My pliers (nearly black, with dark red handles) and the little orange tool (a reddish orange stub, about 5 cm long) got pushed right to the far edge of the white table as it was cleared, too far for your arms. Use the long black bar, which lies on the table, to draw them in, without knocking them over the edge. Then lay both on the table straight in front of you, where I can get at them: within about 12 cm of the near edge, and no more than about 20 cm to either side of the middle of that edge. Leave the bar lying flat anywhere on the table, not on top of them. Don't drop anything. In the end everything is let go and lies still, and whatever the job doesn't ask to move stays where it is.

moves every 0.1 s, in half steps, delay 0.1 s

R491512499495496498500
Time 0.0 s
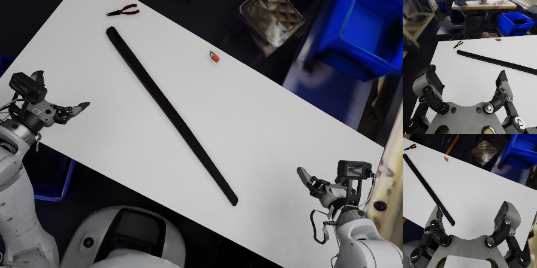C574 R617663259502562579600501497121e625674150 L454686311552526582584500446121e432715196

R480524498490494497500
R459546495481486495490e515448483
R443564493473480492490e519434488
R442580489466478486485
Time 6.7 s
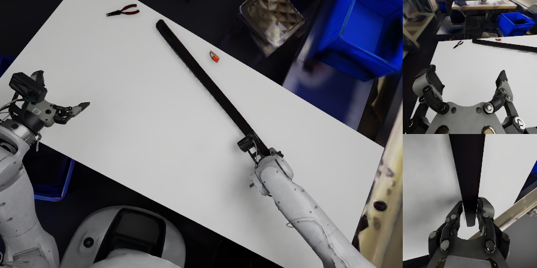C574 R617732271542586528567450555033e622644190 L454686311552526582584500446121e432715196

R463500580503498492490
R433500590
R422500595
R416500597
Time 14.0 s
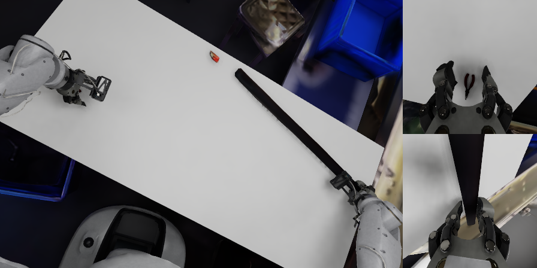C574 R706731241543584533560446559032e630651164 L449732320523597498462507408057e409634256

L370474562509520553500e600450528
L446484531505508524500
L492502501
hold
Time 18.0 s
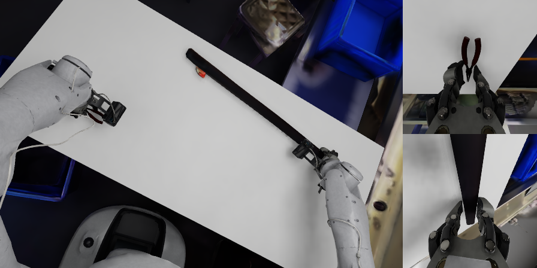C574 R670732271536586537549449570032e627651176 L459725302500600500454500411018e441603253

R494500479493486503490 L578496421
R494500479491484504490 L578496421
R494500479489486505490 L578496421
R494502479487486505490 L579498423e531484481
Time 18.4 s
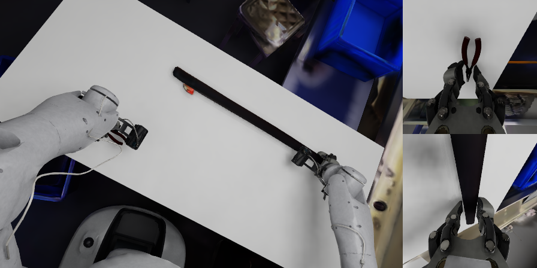C574 R668732267530589535542455578032e628650173 L475725285500600500454500411018e450597248

R494500481488486507490 L577498423e528488484
R496500480488488507490 L580498420
R495500483487488505490 L576500421
R493500483487486505490 L575504424
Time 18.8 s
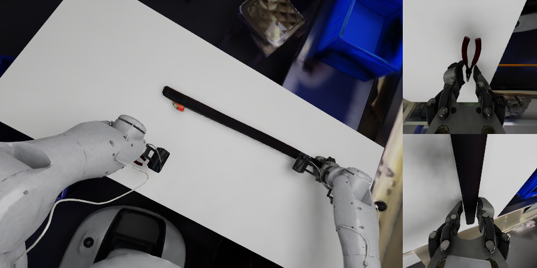C574 R666733263522593529536465586032e628649173 L491725269500600500454500411018e458595244

R491500484487486505490 L569516431
R493502483484486504490e494474522 L563524433e543518500
R494502485484486504490e492470527 L549536445e535530512
R498496484486486502490 L541542453
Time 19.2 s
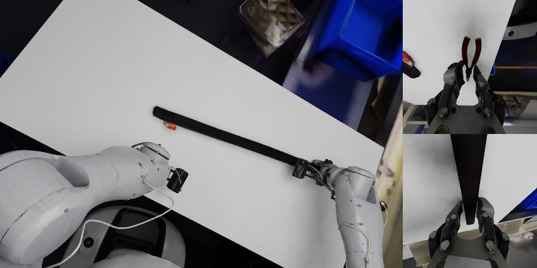C574 R664735259514597521529475593032e627646176 L505729255500600501453500412018e468597242

R498498486486490502490 L525540472
R496502484486492502490 L513536484
R500500489486498503490 L505524496e503524518
R503500490486504503490 L500516500e492518518
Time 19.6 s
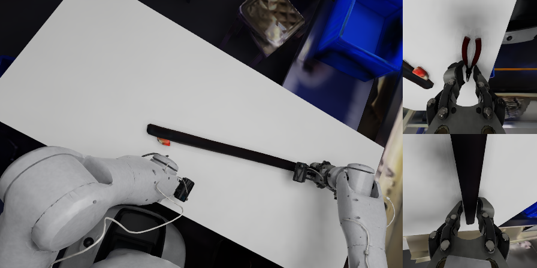C574 R663736255510599512523486596032e625642182 L510736250499600500452500412018e473603244

R508500494486510502490 L502508504
R508500499484514504490 L500502504
R511500500486514503490 L500500506
R514502498489510500490 L500500506
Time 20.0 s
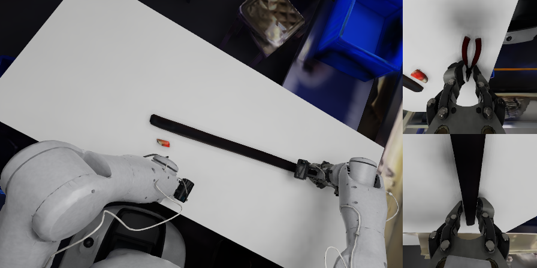C574 R663736254504600502533497594032e619639194 L510738249500600500453499412018e472605246

R511506495492506501490 L500500504
R507506497 L498500505
R506502498 L497500503e492502506
Le492502506
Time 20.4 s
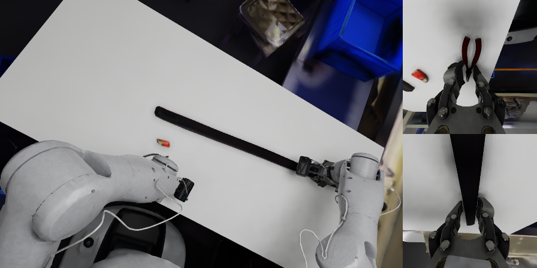C574 R664737254503600499535500593032e614641201 L510738250500600500453500412018e472605247

hold
hold
hold
hold
R500500500500502500534 L500500500500500500538
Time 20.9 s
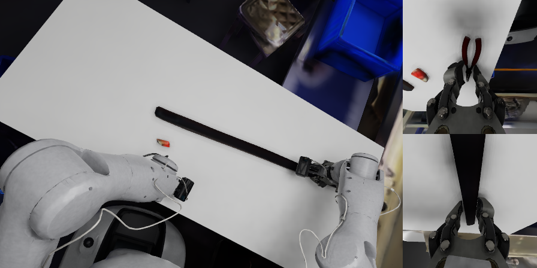C574 R664738254504600498535500593032e614641201 L510738250500600500453500412018e471605247

R500500500500502500534 L500500500500500500538
R500500500500500500529 L500500500500500500531
R500500500500500500510 L500500500500500500511
R499500503
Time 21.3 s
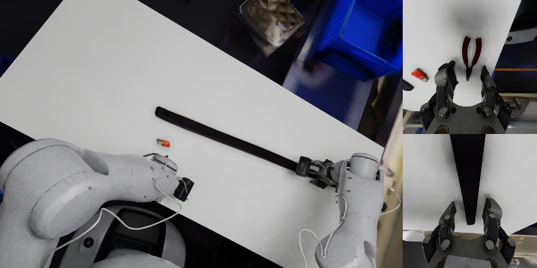C574 R664738254504600498536500593064e614641201 L510738250500600500453500412054e471605247

R499500503
hold
hold
R499490498 L500484500
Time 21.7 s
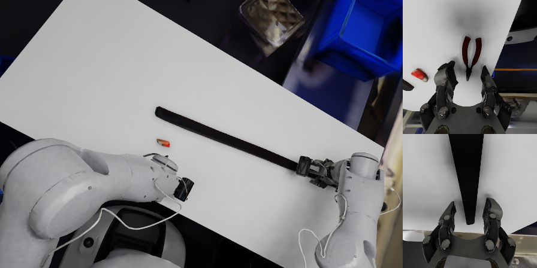C574 R664737254504600498536500593065e614640201 L510738250500600500453500412055e471605247

R499478498 L500470500
R499452498 L506452515499498498500
R498436496 L509442527500496500500
R497422482 L518448560502490499500
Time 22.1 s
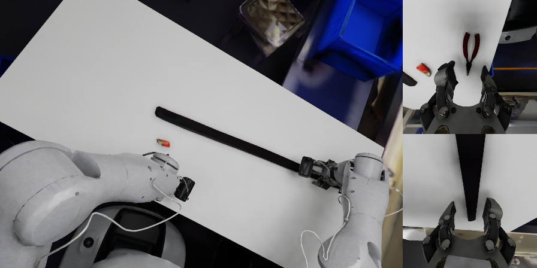C574 R664732253503600498536501593065e613635201 L510731251499600499454499411055e468602246

R493416466 L525460583501488497500e475506517
R490416448e487400458 L528478605502484499500e481530532
R488418438e480400452 L532492610501482497500
R487424436 L529508592501484497500
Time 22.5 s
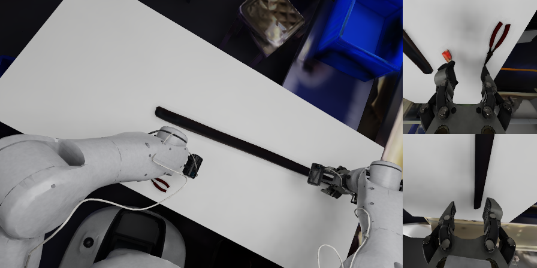C574 R662717245503600498536501593065e612619194 L515724268499600500461499408055e465603249

R488430444 L518518577500488500500
R492450460 L511524543500494500500
R496466474e471464499 L507524523e502530516
R497484488e474480515 L502514506e498518512
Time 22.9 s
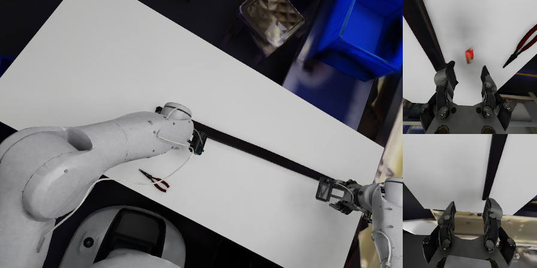C574 R659705235503600499536500593065e609606185 L518727281500600500468500405055e467611253

R504492494 L503504501
hold
hold
hold
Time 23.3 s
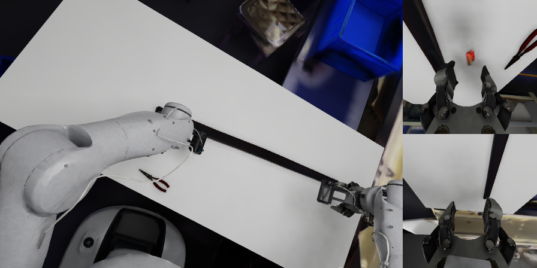C574 R659704234504600498536500593065e606604187 L518729281500600500468500405055e466613254

L503506501500498500500
L502514499
L503526497498496501500
L502532495498496501500
L500534496
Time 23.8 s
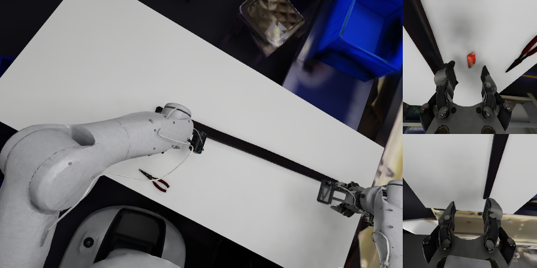C574 R659704234504600498536500593065e606604187 L519733281500600500471500404055e467615255

L501532497
L500524500
L499518498
L500510500500500500460
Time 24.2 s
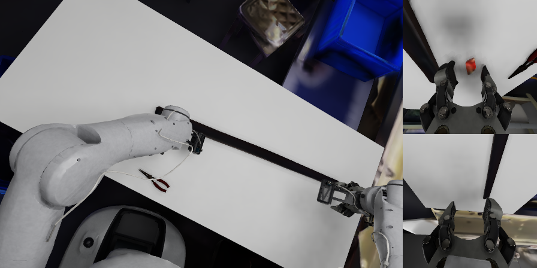C574 R659704234504600498536500593065e606604187 L519737281500600499471500404055e469619256

L499504498500500500460
L500500500503500501460
L500500500501500502477
L499500498500500500480e495504504
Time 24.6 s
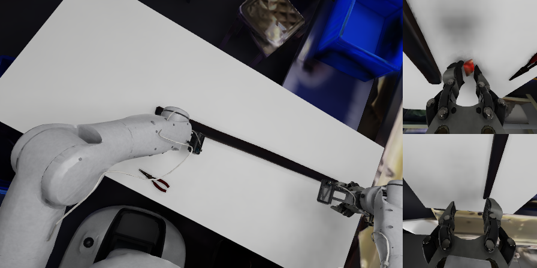C574 R659704234504600498536500593065e606604187 L519738281500600500471500404021e469619256

L502500499500500500480e493504505
L501500497500500500480
hold
hold
